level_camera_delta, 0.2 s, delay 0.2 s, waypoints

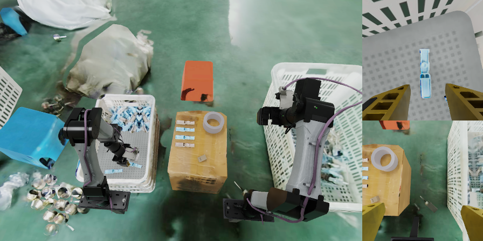R 360 642 404, 3 89 46, 100 1 -7, 94. L -265 1057 399, 36 92 -13, -26 -4 -96, 42. Camera 1252, 1 85 53, 100 -1 0

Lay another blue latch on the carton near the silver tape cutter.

R500500500 L500514502502501495501
